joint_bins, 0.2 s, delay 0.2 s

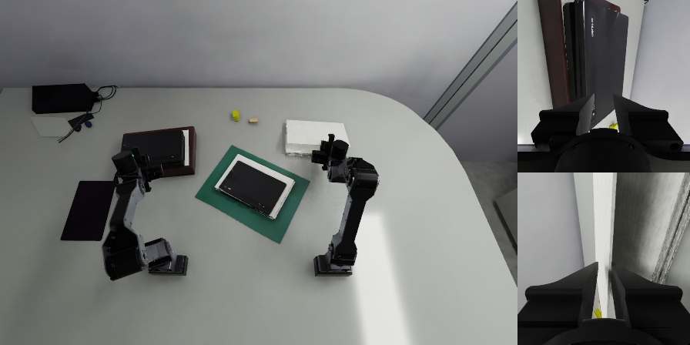R joints -5 121 49 46 -9 -91, 505 -306 81, 90 8 -42, -42 2 -91, 13. L joints 21 69 35 -1 9 97, 343 387 179, 81 12 -58, 57 9 82, 27. Camera -198 -16 1028, 50 -1 -86, 0 -100 1

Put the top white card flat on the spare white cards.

128 130 138 100 128 127 78 107 126 144 92 122 121 120
